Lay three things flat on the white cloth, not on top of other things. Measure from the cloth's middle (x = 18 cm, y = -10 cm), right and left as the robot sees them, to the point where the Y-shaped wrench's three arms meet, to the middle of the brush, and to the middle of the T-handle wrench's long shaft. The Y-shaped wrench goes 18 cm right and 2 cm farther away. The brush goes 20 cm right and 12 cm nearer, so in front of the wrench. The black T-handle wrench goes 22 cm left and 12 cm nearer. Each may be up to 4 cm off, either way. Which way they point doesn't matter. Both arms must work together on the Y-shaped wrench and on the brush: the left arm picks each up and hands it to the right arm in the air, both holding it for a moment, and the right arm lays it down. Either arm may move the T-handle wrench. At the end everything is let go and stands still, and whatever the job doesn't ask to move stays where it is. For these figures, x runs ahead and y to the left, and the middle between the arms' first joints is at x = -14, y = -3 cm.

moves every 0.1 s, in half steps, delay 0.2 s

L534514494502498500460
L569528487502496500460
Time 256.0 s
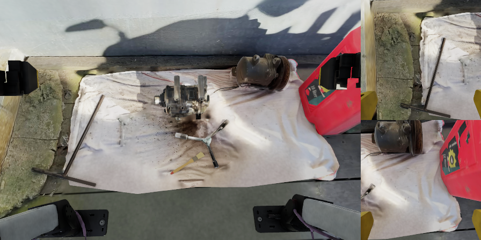C567 R592597322502588548600500496094 L413600317498588548600502499095

L611542477504492498460
L625538474510482498480
L627542476514474499490
L625544482516466499500
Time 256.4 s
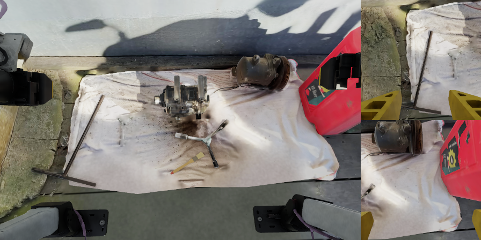C567 R592597322502588548600500496094 L432608313502589545600502492036

L623546488516460499500
L623546490518458499500
L622550494516456499500
L625554492516458499500
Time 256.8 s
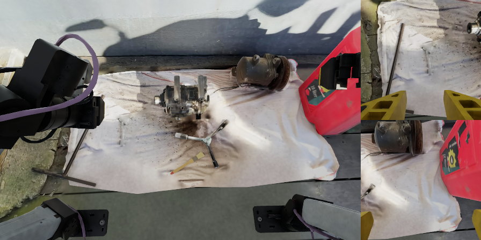C567 R592597322502588548600500496094 L457617307500588548600504494036

L627554490518460497500
L631548488520462495500
L635540491520466493500
L639536491520468493500
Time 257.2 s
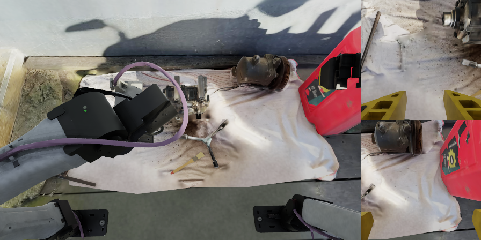C567 R592597322502588548600500496094 L481630302491587549600507505036

L637542489518470495500
L635550485518472497500
L623564484516474501500
L613576484514476503500
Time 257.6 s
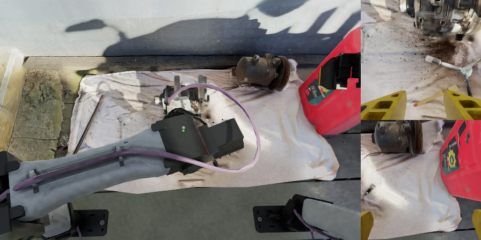C567 R592597322502588548600500496094 L508639299490584553599502515036

L587598486514478507500
L567616489514480509500
L528616495512484509500
L510606502512488507500
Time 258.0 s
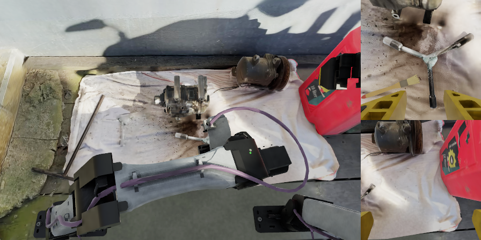C567 R592597322502588548600500496094 L528656296486583554597501524036

L496558508510492502500
L494526510510496502500
L492508510510498504500
L488504509508498508500
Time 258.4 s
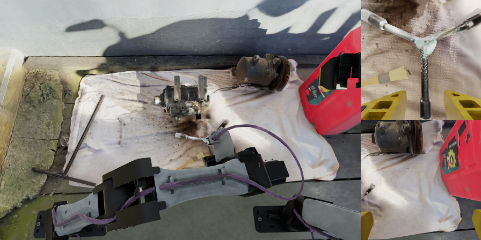C567 R592597322502588548600500496094 L531669295484582555596501528036

L484502507507498510500
L484502507507498510500
L484504505505500510500
L486504503504500510500
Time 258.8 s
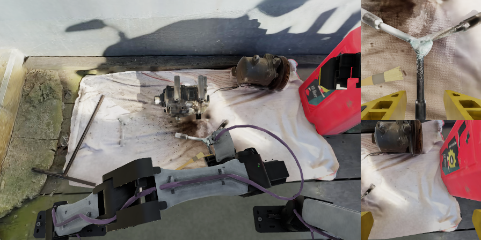C567 R592597322502588548600500496094 L531669296484581556596499528036

L488504501502500508500
L492504500
hold
hold
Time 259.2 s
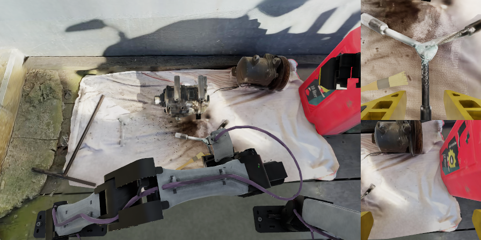C567 R592597322502588548600500496094 L529670297481579558596503529036

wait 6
L504498498
hold
hold
hold
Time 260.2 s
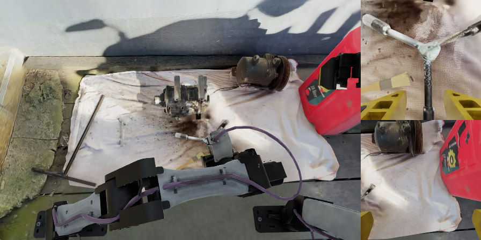C567 R592597322502588548600500496094 L529670297480579558596503529036

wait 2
L500518502
L502534502
L504546504498502500500
L500554504
L498548502
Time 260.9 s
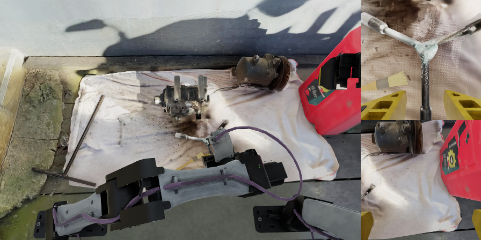C567 R592597322502588548600500496094 L530672297481579558596502529036

L500542502
L500528502
L500520502
L496514502
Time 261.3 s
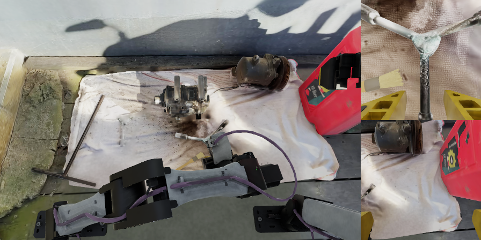C567 R592597322502588548600500496094 L530677297481579558596502529036

L496514502
L494514502
L494512502
L494510500
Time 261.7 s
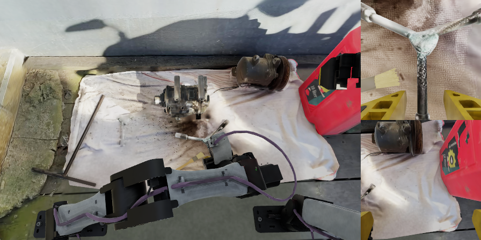C567 R592597322502588548600500496094 L530678297482579558596501529036

L498508500
L498506498
L498506498
L498504498
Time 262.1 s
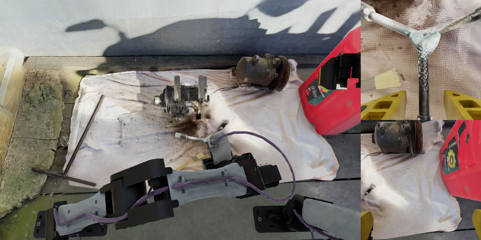C567 R592597322502588548600500496094 L530678297481579558596502528036

L498504498
L498504498
L498504498498500500464
L498504498498500500464
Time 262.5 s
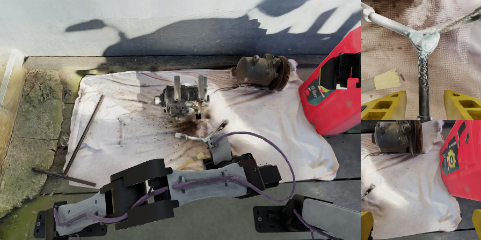C567 R592597322502588548600500496094 L530678297481579558596502527036

L492504496496500502485
L492504496496500502488
L492504496496500502488
L492504496496498502488
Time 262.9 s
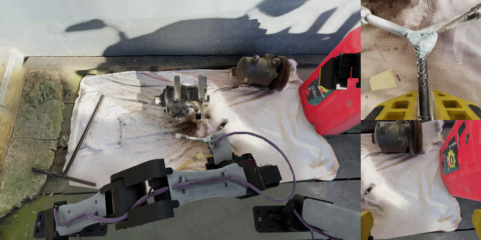C567 R592597322502588548600500496094 L531678297483579559596501527013

L492504494
L492504496
L492504496
L492504494
L492504496
L492504496
L492504496
L492504496
L494500498496498502514
L498498500496496502507
L496498510496496502505
L495498520496496502500
